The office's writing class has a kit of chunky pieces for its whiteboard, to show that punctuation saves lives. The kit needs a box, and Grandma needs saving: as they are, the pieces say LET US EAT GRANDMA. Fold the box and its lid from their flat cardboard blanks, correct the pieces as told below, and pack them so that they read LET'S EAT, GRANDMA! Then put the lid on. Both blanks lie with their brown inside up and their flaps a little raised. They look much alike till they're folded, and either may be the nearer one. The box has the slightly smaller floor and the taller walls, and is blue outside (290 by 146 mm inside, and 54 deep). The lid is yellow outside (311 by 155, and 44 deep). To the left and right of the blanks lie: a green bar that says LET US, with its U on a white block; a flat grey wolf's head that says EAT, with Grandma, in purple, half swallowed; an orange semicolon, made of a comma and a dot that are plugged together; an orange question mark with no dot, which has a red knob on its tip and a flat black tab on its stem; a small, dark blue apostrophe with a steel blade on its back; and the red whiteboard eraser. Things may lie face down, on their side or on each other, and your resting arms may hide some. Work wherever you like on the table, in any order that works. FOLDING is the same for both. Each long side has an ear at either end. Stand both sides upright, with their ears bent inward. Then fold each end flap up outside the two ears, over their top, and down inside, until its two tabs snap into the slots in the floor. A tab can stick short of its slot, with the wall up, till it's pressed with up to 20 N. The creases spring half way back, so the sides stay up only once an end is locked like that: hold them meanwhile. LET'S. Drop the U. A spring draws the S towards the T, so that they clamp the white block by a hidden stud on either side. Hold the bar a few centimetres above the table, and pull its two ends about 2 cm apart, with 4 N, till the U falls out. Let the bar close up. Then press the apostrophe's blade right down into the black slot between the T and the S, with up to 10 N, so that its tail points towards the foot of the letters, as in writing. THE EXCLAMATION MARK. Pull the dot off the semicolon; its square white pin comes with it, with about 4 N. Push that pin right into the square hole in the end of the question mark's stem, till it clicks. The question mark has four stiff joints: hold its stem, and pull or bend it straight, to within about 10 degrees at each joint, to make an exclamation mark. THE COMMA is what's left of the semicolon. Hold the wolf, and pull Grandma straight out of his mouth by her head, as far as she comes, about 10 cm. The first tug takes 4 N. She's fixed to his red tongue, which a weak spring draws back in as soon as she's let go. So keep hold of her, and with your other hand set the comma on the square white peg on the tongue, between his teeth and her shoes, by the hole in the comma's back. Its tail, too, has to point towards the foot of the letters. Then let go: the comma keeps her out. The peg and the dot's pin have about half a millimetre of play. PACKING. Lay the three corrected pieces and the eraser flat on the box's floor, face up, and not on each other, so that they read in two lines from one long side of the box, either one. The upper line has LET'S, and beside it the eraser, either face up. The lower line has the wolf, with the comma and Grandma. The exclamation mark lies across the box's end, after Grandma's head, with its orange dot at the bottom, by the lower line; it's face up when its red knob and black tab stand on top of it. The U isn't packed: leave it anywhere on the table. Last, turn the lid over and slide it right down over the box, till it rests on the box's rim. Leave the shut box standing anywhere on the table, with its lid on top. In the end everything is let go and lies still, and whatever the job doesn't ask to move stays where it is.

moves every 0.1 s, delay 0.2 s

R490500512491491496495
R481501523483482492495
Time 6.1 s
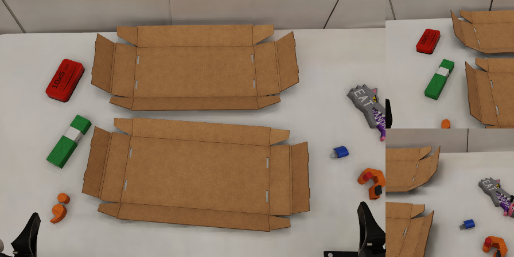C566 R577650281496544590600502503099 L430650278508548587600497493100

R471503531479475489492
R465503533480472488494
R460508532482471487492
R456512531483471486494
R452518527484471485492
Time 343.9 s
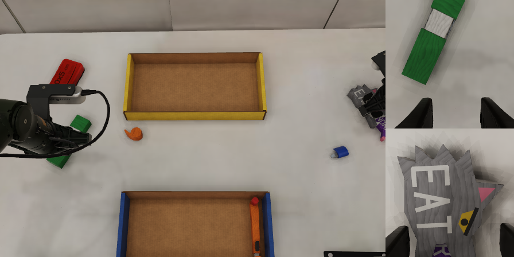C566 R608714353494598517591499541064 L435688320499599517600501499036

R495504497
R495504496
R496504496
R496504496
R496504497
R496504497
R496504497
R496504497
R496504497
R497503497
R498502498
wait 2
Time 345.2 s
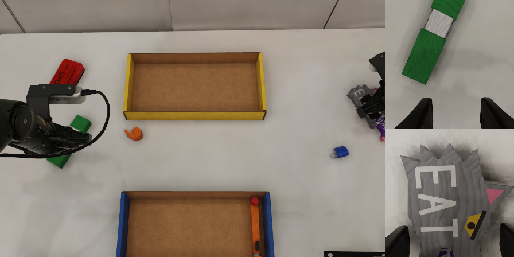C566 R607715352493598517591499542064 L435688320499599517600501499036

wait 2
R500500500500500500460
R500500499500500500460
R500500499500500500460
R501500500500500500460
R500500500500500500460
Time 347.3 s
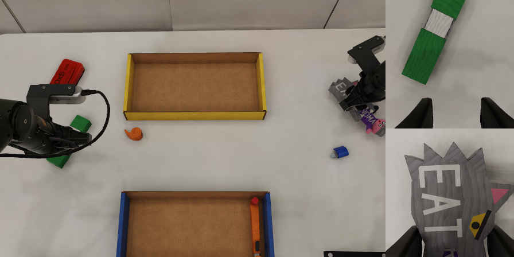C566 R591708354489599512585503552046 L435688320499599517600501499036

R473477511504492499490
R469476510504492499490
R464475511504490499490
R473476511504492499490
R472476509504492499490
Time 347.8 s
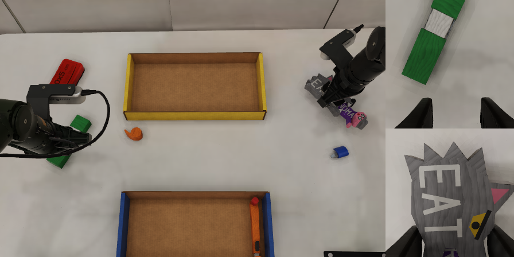C566 R575705356487599510577503564046 L435688320499599517600501499036

R469476507504492499490
R464476506504490499490
R472477506504492499490
R471479505504492499490
R467480503504492500490
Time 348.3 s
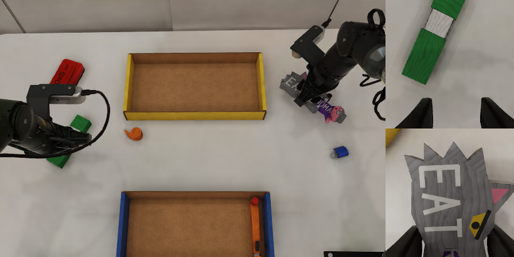C566 R561702356486599508569504572046 L435688320499599517600501499036

R463481503504490500490
R471482504504492500490
R471483502504492500490
R467485499504492500490
R461486498504491500490
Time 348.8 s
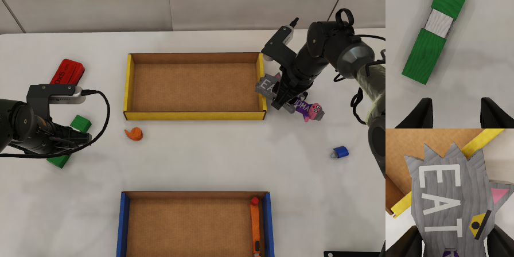C566 R550701355485599508561503579046 L435688320499599517600501499036

R470487500503493500490
R470487499503492500490
R468487496503491500490
R464487494503490500490
R471487496503493500490
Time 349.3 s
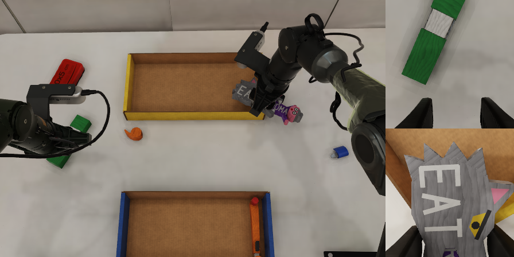C566 R535700351484599506551503586046 L435688320499599517600501499036

R471487495503493501490
R468487493504492501490
R463487490504490500490
R471487494504492500490
R471488492503492501490
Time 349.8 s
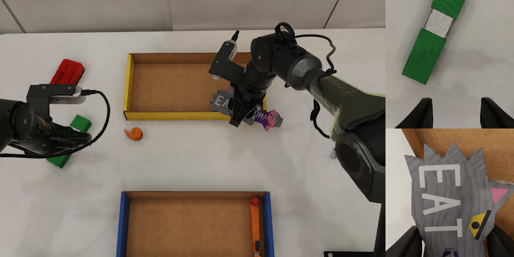C566 R523700345484599504541503591046 L435688320499599517600501499036

R469487490503492501490
R465487488503491501490
R472487492503492501490
R472487489503492501490
R470487486503491501490
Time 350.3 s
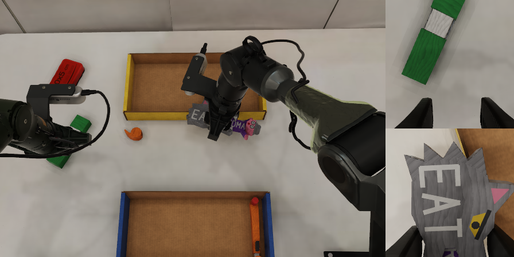C566 R510701338483599502530503595046 L435688320499599517600501499036

R466487483503491501490
R473487488503493501490
R475494488503493501490
R475500486504492501490
R473504485504492502490
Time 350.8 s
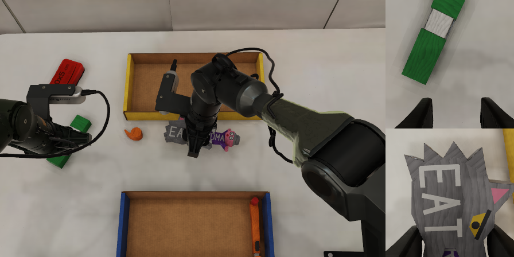C566 R499701329484599500518503598046 L435688320499599517600501499036

R477502489504493502490
R480502490503495502490
R483500492503495502490
R484499493503496502490
R485498494503496502490
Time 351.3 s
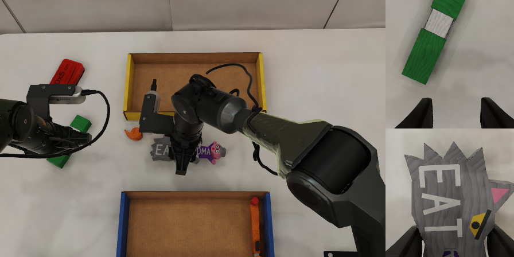C566 R492706322484599499510503599046 L435688320499599517600501499037

R487497496503497502490
R489496498503497502490
R490495499503498502490
R491494500503498502490
R491494500503498502490
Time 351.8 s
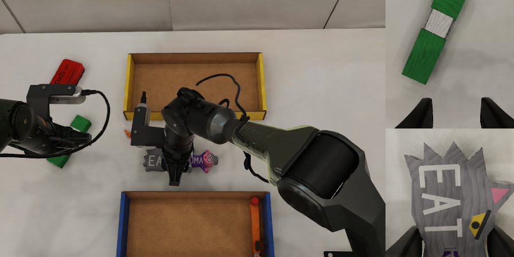C566 R489709319484599498506503600046 L435688320499599517600501499037

R491494500503498502490
R492493502503498502490
R494492504503499502490
R496491505503499502490
R496490506503500503490
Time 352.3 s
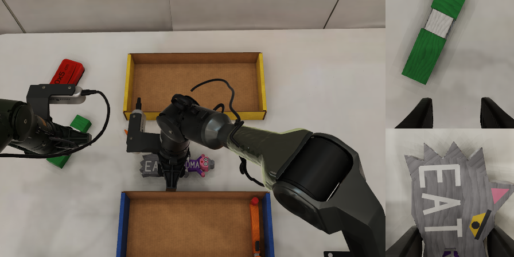C566 R487710317485599498504503600046 L435688320499599517600501499037

R496490506503500503490
R496490506503499502490
R496489506503499502490
R496489507503499502490
R495489506503500503490
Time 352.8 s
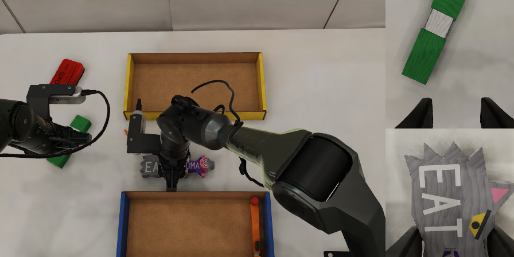C566 R487711317484599498504502600046 L435688320499599517600501499037

R495489506503500503490
R496489506503499502490
R496489506503499502490
R496489506503499502490
R496488506503499502490
R496494506503499502490
R496499506503499502490
R496502506503500502490
R496502506503500502490
R496501506503499502490
R495497506503499503490
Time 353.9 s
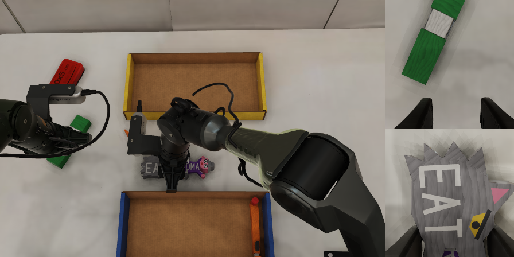C566 R487714317485599498504502600046 L435688320499599517600501499037

R495498506503499503490
R496500506
R497502505
R498501504
R499500504
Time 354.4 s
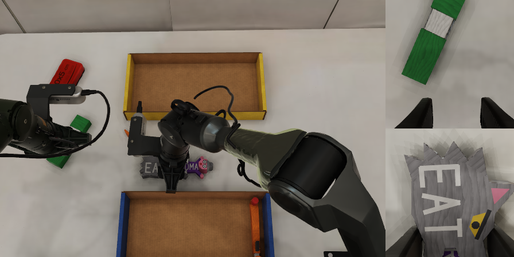C566 R486714318483598500504500600046 L435688320499599517600501499037

R500500503
R500500503
R500500503
R500500503
R500500503
R500500503
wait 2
R499500501500500500514
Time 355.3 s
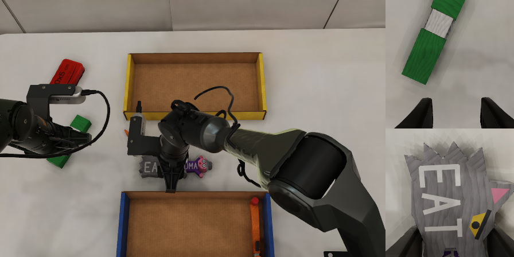C566 R486715318482598501504500600046 L435688320499599517600501499037

R499500501500500500514
R499499501500500500511
R499497501
R499496501
R499496501
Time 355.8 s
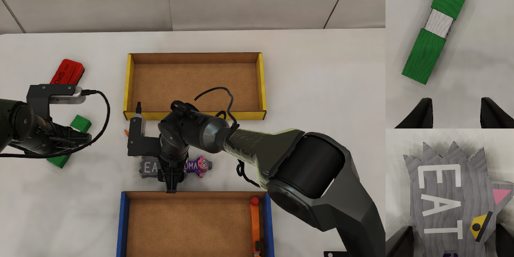C566 R486715318482598501503500600058 L435688320499599517600501499037

R501474500
R504453500
R503457500
R503471500
R503487500
R503494500
R502494500
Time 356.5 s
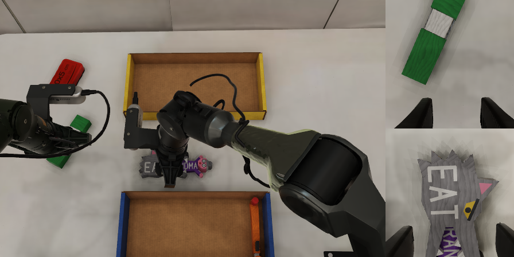C566 R486705318481598501502499600058 L435688320499599517600501499037

R502494500
R502494501
R502494501
R502494501
R502494500
R502494500
R502494501
R501494501
R501494501
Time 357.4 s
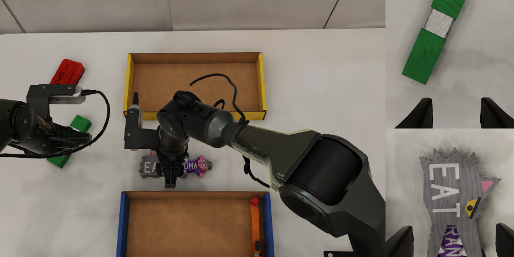C566 R486705318482598500502500600058 L435688320499599517600501499037

R505493501496514501500 L513504502499512500505
R508493501493527503500 L527507505499525499505
R511492500489537504500 L537510506499535498506
R513494498487541504500 L541512506499539498500
R512495497487542504500 L542513506500540497507
R511496498487542504500 L542513505501540497505
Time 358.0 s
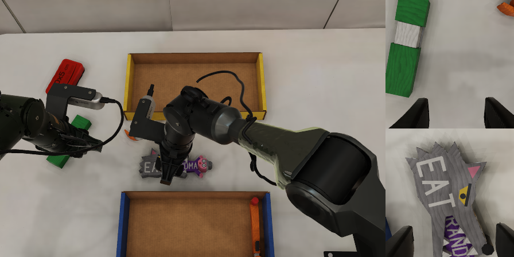C566 R489703318479598498540511591058 L446690321507599514592499462045

R511495499487543504500 L543513503502540497507
R511495500487542504500 L543513502502539497505
R510495500487542503494 L543513501503539496506
R510496500487542503495 L543514500503539496505
R511496499486542503500 L543515498504539495507
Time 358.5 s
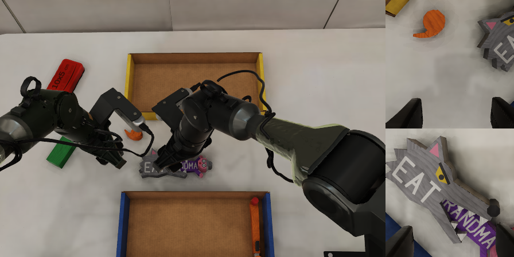C566 R493702318474596495582525552055 L464695322518598508557496418055

R508497499491529502500 L529511498503526497505
R504497500495516502500 L515507499502513498500
R501498500498506501500 L504503500501504499500
R501498500 L501503501
R501498499 L501503501
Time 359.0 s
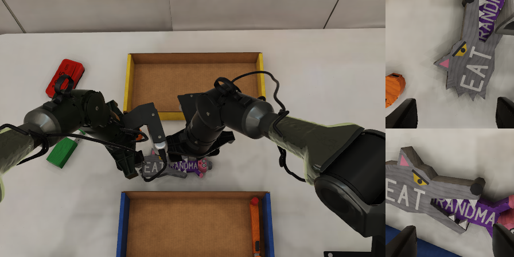C566 R495701318471596494593530523054 L472697321524597505532497405060

R501498499 L500503500
R501498499 L500503500
R501498499 L500503500
R501498499 L500503500
L500503500
L500503500
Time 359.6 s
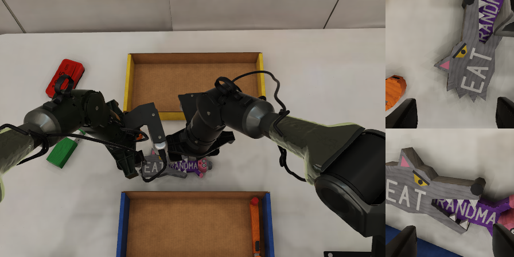C566 R495701318471595494593530522054 L473697321524597505531497405060

L500503500
hold
hold
hold
hold
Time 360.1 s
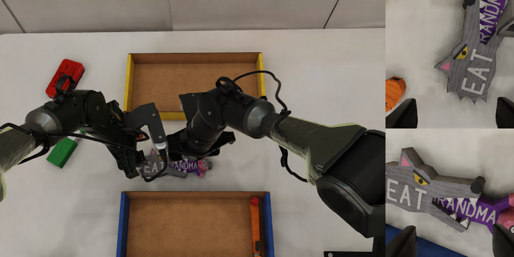C566 R496701318471595494593530521054 L473698321524597505531497405060

hold
hold
L500500500
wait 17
R517501500 L490498500
R534501500 L480496500
R530500501497512501500 L482497499
R517499503494524502500 L489497498
R505498503491533503495 L496498496
R502498502489537503495 L498498496
R502498502488538503500 L499498496
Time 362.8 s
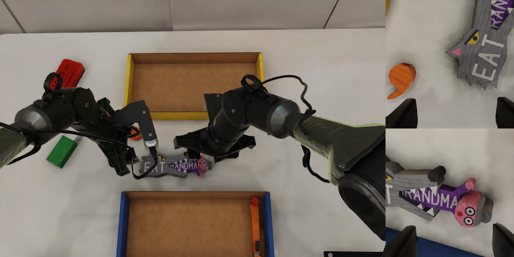C566 R505700317468595494595531494050 L468698323524597506532498405060

R503498503487538502500 L499498495
R503498503487538502500 L507500495500505499500
R503498502487538502500 L514502494501510499500
R504498502487538503500 L520503494501514498500
R504499502487538503500 L523505495502515498500
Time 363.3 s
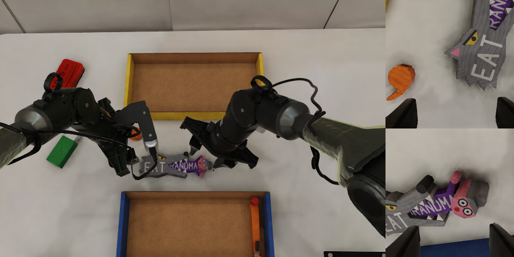C566 R507699318465593495580527446049 L469698322525597506528498404060

R505499503486538502500 L524505497502515498500
R505499502486538502500 L525505497502515498500
R505499502486537502495 L525506497502515498505
R505499502485537502495 L525506496503514497505
R505499502485537503500 L517504497502510498500
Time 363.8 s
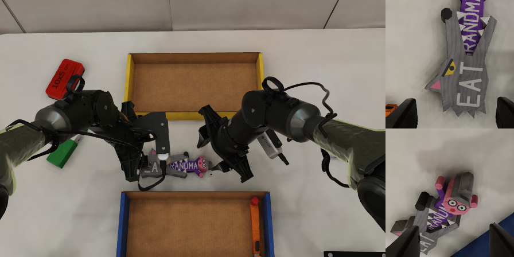C566 R509699318461592497536512407046 L480701320528596501505499400064

R506500501485538503500 L509501499502505499500
R504500501490526502500 L504499501
R501500501495514501500 L502499501
R500500502499504500500 L502499501
hold
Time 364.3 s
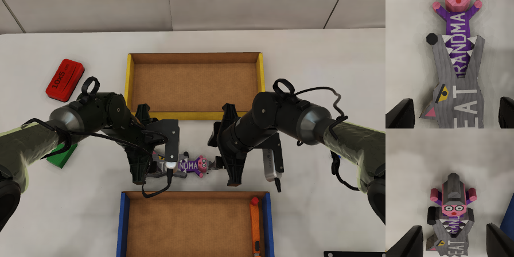C566 R511698318458591499499498400045 L482702319529596500499500400065

hold
hold
hold
hold
R500500501
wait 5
R496510500 L504510499
R493518499 L508518497
R493521498 L508522496499499500500
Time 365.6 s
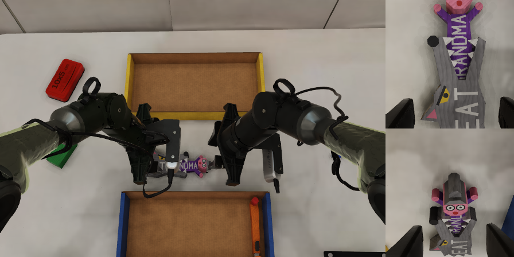C566 R511698319458591500498498400045 L483702319529596501499501400065

R492522496 L506522494
R492520495 L504520494
R493517495 L503517495
R494515495 L503515495
R495513495 L502513495
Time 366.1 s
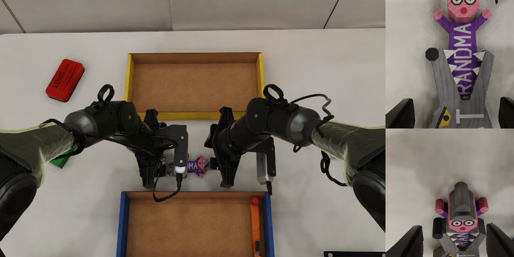C566 R508706319458591501497499400045 L487709319530595502500502400065

R496513495498499500500 L501513495
R497511495 L500510495
R497511495 L500510495
R496511496 L500511495
R497509496 L499510495
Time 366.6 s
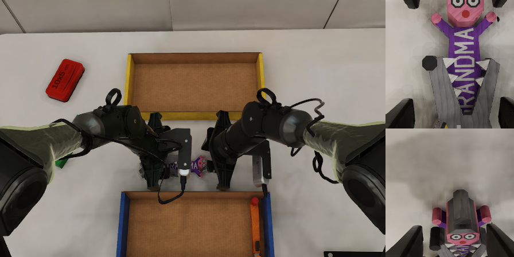C566 R507709319458591500496498400045 L488713319530595502500502400065

R497506496 L498507495
R498504496 L498505495
R498504496 L498504495
R498504496 L498504495
R499504496 L497504495
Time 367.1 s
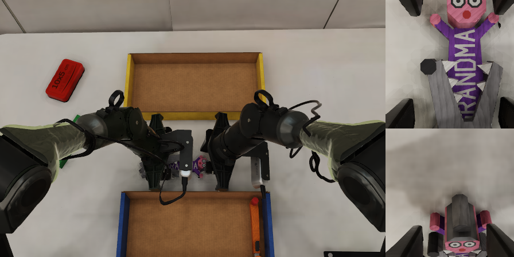C566 R507710319458591500497498400045 L489714319530595502500502400065

R499504496 L497504495
R499504496 L497504495
R499504496 L497504495
R499504496 L497504495
R499504496 L498503496
R499503497 L499502498
R499502497
R500501498
hold
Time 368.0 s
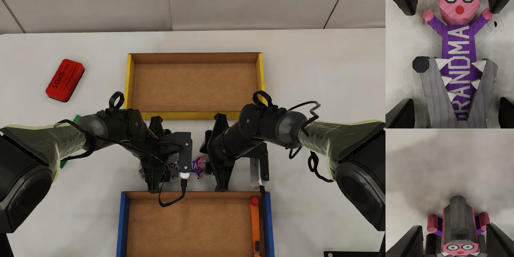C566 R506711319458591499497498400045 L488715318530596500500501400065

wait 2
R500501499499499499460 L500500499500500500460
R500501499499499499460 L500500499500500500460
R500500499500500500471 L500500500500500500460
R500500500500500500477 L500500500500499500460
R500500500500500500477 L500500500500499500460
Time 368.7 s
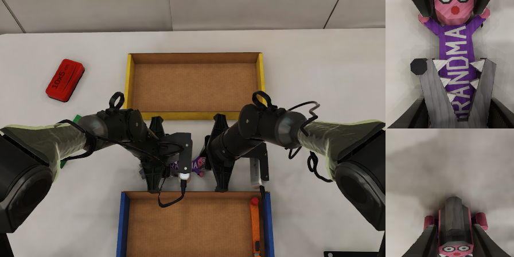C566 R506711319458591499498498400024 L488715318530596501499501400044

R500500500499500500477 L499500500500499500460
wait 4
R511500499 L500500500
R521500499
R529501498
R535501498
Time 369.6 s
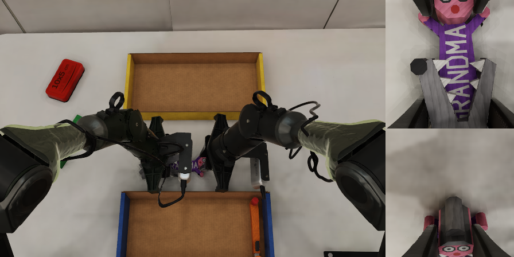C566 R508711319458591499498498400024 L488715318530596501499501400044

R535500498
R534500497
R532500497
R528500497
R523500496
